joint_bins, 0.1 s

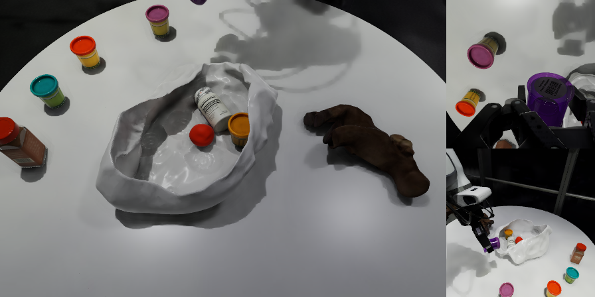R joints 63 23 -53 -148 -13 167 59, 467 18 160, 15 -32 -94, 55 81 -19, 47. Camera 1008 52 563, -46 0 -89, -1 100 0

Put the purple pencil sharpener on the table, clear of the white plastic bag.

123 133 136 126 133 132 135 21
